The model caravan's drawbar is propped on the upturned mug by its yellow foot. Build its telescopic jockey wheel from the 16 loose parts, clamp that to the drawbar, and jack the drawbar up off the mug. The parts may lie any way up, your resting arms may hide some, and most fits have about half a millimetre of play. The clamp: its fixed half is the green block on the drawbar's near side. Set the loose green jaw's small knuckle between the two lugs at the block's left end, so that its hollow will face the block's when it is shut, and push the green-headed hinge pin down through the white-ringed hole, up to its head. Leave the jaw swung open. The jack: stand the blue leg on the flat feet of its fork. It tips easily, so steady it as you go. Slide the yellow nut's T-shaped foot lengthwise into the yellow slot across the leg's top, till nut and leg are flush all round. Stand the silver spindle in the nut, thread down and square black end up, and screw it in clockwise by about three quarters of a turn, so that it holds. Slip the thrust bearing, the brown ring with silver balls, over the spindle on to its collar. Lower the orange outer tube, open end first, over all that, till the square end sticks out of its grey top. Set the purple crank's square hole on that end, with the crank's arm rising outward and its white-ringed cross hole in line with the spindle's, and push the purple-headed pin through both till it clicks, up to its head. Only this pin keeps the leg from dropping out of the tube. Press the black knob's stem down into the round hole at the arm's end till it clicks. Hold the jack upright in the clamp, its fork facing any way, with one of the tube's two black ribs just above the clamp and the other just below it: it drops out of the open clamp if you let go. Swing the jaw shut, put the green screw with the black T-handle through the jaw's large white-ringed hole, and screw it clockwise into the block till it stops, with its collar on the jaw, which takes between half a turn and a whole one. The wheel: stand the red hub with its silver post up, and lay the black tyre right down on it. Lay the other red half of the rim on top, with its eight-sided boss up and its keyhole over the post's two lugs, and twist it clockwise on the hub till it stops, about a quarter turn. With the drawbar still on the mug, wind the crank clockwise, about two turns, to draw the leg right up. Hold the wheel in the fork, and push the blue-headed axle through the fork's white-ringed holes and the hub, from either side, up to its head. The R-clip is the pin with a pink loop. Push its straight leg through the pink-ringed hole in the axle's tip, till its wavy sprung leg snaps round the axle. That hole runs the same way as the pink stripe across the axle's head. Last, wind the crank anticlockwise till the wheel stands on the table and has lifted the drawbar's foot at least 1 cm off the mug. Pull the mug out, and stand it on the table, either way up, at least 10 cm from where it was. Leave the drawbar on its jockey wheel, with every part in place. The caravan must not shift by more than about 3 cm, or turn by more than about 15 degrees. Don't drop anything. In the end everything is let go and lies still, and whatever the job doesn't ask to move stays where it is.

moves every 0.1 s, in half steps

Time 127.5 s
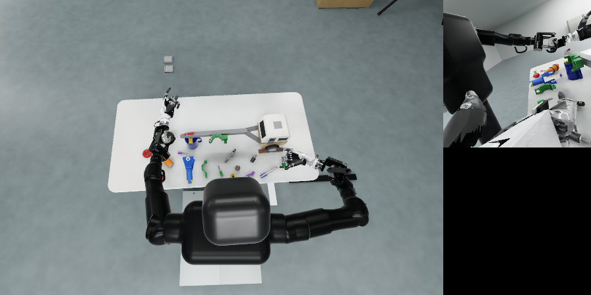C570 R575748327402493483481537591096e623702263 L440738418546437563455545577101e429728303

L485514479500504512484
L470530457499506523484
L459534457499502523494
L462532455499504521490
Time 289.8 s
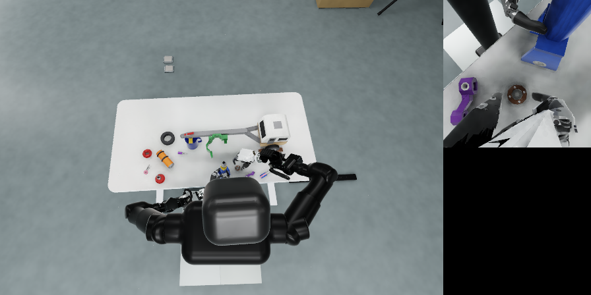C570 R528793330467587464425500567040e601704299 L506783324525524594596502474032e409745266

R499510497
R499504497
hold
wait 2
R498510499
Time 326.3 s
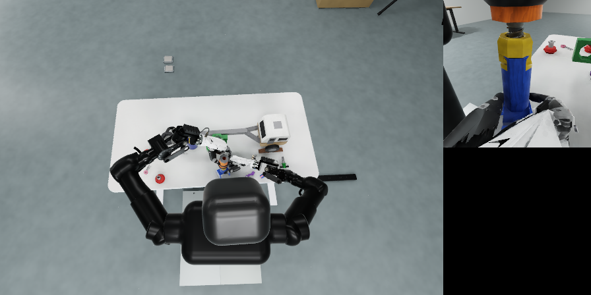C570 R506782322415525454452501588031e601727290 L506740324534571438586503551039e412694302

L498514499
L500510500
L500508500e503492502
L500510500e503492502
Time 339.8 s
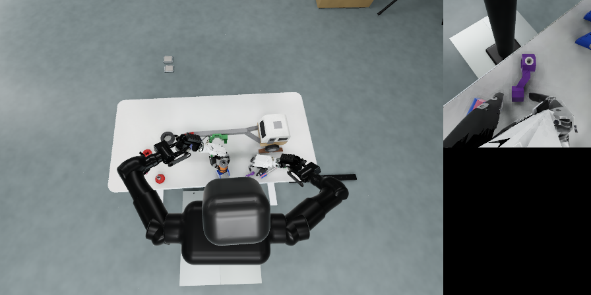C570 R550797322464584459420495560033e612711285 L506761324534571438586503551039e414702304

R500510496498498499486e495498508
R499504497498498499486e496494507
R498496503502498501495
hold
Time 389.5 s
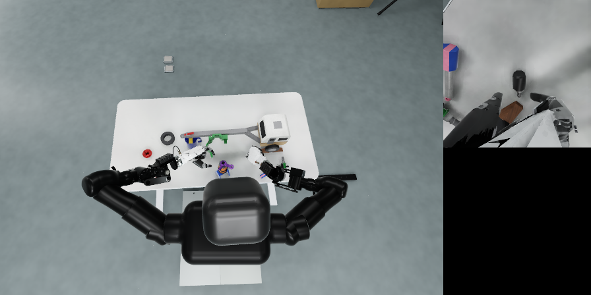C570 R551789341515597520420500560036e611710287 L492745328584550479524500597051e402675285

R500496504
R501498503
hold
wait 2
R501512503 L512516496
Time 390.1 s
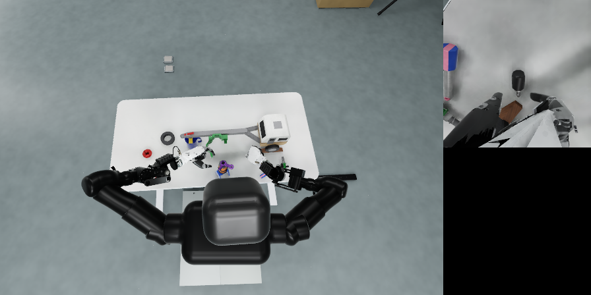C570 R550789341515597521420499560036e611710287 L492745328584550479524500597051e402675286

R501526503 L523532493
R500536500 L532544487
R498536499 L532544487
R498528499e486502517 L529542488
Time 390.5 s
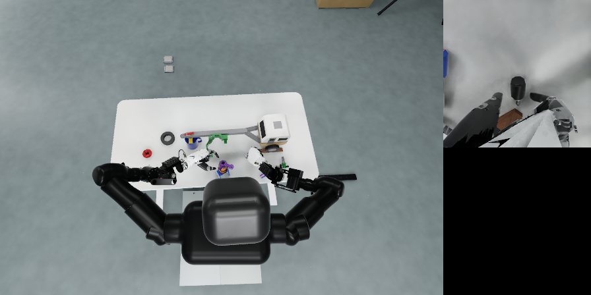C570 R551796341515597520420500560036e610713288 L497752326584550479524500597051e406679293

R498520499e488494519 L526536488
R495502511 L523528491e508536521
R497500505503500499488 L519522493e501536513
R500502500500500500488 L513522494
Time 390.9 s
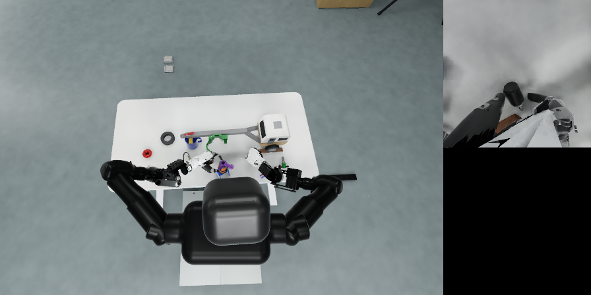C570 R551797341515597521420499560027e608712290 L501757325584550479524500597051e409685297

L510518495
Re494490510 L510514495
Re492488512 L511512498e496526502
R496492510 L507506500e489526495
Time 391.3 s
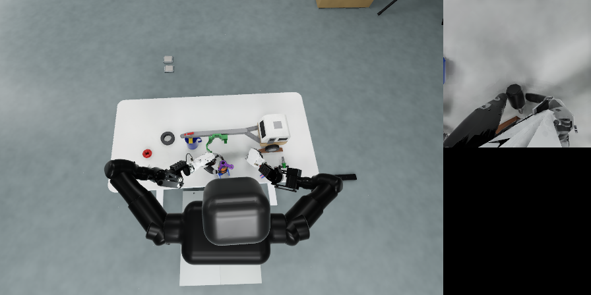C570 R551798341515597520420500560024e608711291 L504760324584550478525500597051e409688299

R497496505502500501493 L504508498
R499500502500500500493 L503510499
L508510498
R500500500500500500484 L506506499500500500488
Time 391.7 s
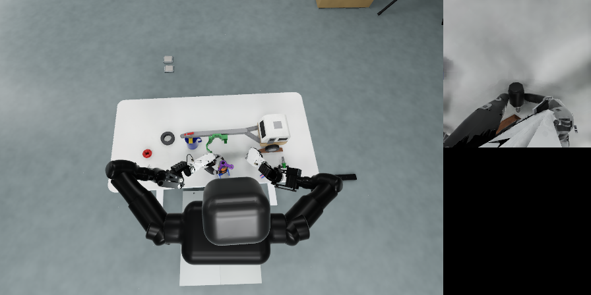C570 R550797341515597521420499560020e608711291 L504761324584550479524501597051e409691299

R500500500500500500484 L503502499500500500488e493514496
R500500500500500500484 L502500501500500500494e492512495
hold
hold
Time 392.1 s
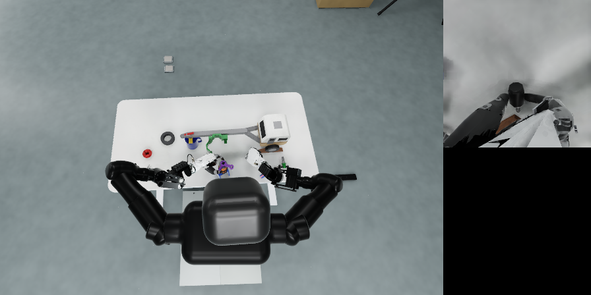C570 R550797341515597521420499560020e608711291 L505761324584550478525500597044e408692299

hold
L500502500500500500493
L500502500500500500493
hold
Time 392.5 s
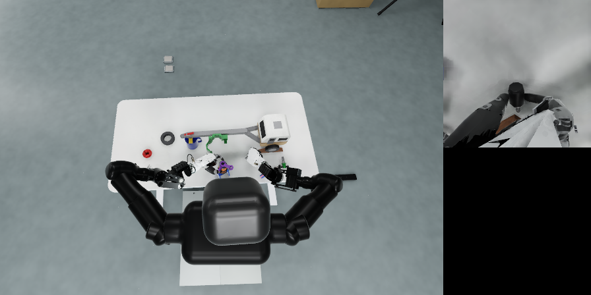C570 R550797341515597521420499560020e608711291 L504761324584550478525500597040e408692299

hold
hold
hold
L500500500500500500464
L500500500500500500464
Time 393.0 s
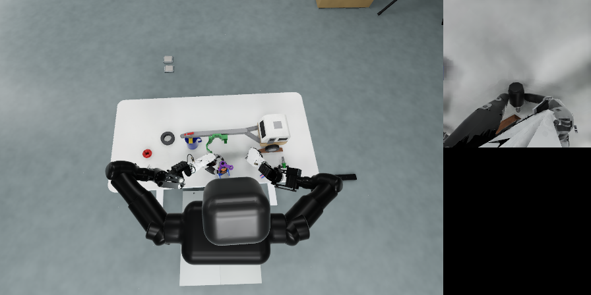C570 R550797341515597521420499560020e608710291 L504761324584550479525500597040e408692299

L500500500500500500465
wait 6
R500482500
R500462500
R497450501499502502490
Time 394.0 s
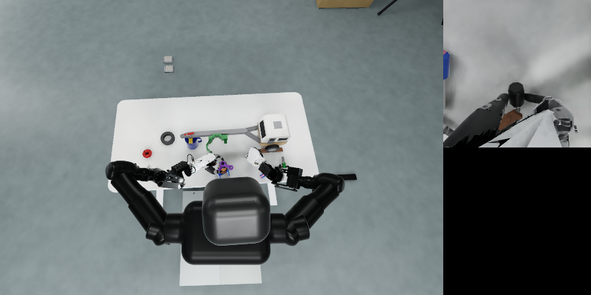C570 R550793341514597520420499560020e609708290 L504761324584550479525500597039e408692299

R496450500498502503490
R485448490490504512490
R476446485482506521490
R473446483481508526490
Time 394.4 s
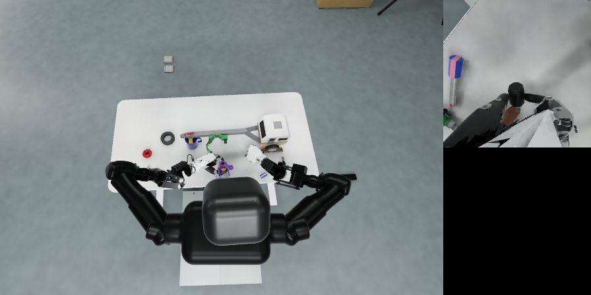C570 R546783338504599509423497564020e611702288 L504761324584550479525500597039e408692299

R473444483480508528490
R473446478478506527490
R476444482479508525490
R477444480479508525490
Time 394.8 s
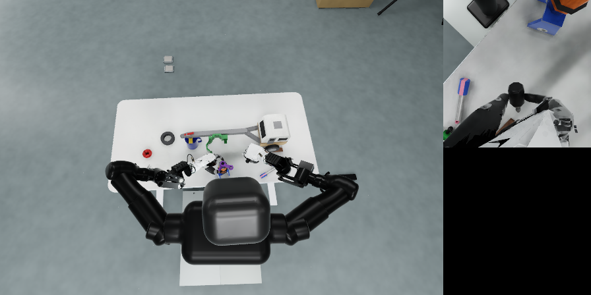C570 R539772333483598493428493569020e614698285 L504761324584550479525500597039e408692299

R477446480480506528490
R477446480480506528490
R479444482478508527490
R480444483479508525490
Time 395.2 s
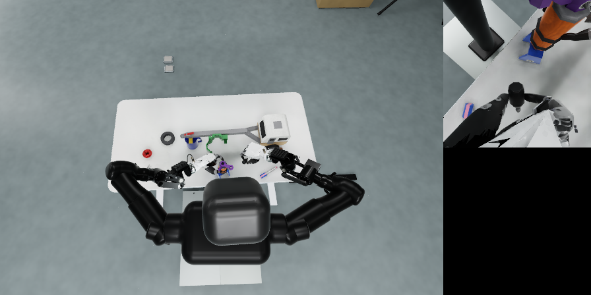C570 R533760328463590479433490573020e616695281 L504761324584550479525500597039e408692299

R480446483479508525490
R481446481478506527490
R480446483479506525490
R482444484479508525490
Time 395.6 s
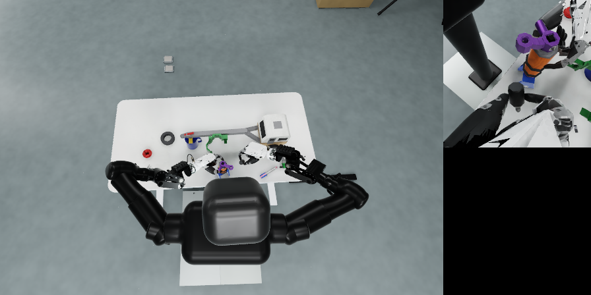C570 R528749324445577467439490578020e618693279 L504761324584550479525500597039e408692299

R480444483478506527490
R480446483477506525490
R479448484477506525490
R479450484477506525490
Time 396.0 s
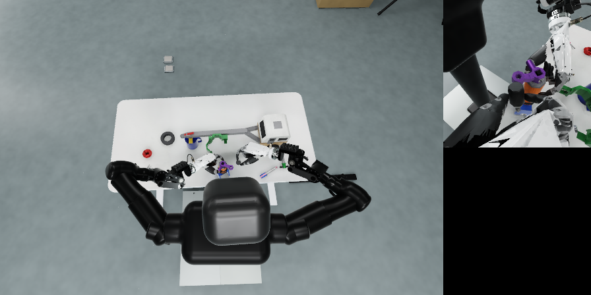C570 R524739320432561459443492582020e618692277 L504761324584550479525500597039e408692299

R479454484477506525490
R476458485477506525490
R475460484475504524490
R476472485477504521490
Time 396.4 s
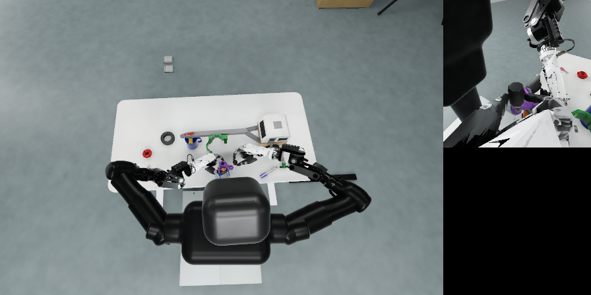C570 R518728317420536453448497586020e619692276 L504761324584550479525500597039e408692299

R480486487482502517490
R484494488486502515490
R491498492492502509490
R496506495
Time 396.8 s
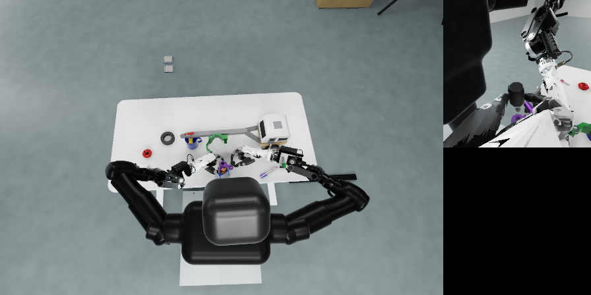C570 R516727315416526452450500587020e618694277 L504761324584550479525500597039e408692299

R498510499
R498512499
R498512499
R498514499
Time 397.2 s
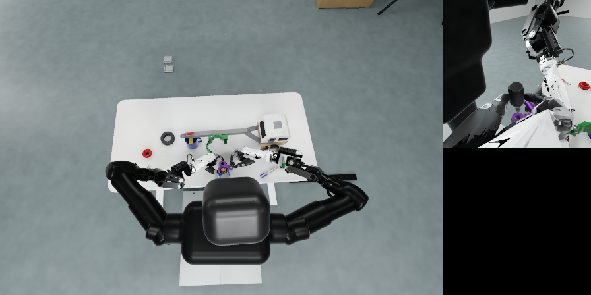C570 R515729315417526451450500586020e618695277 L504761324584550479525500597039e408692299

R498510499
hold
hold
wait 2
R499504502497498498490
